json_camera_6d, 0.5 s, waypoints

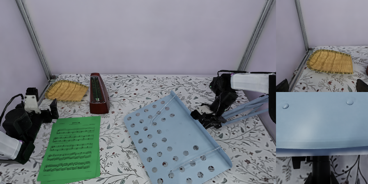R 272 150 786, -48 78 40, -38 -59 71, 23. L -393 40 755, -10 -62 78, 99 0 12, 94. Camera 671, -1 -76 -65
{"right": {"position": [0.272, 0.150, 0.786], "rotation": [-0.789, -0.194, -0.583, -0.378, -0.594, 0.710], "gripper": 0.023}, "left": {"position": [-0.393, 0.040, 0.755], "rotation": [0.080, -0.783, -0.616, 0.992, 0.003, 0.124], "gripper": 0.094}}

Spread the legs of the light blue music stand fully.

{"right": {"position": [0.270, 0.124, 0.763], "rotation": [-0.774, -0.199, -0.601, -0.371, -0.627, 0.685], "gripper": 0.000}, "left": {"position": [-0.393, 0.040, 0.755], "rotation": [0.080, -0.783, -0.617, 0.992, 0.003, 0.124], "gripper": 0.094}}
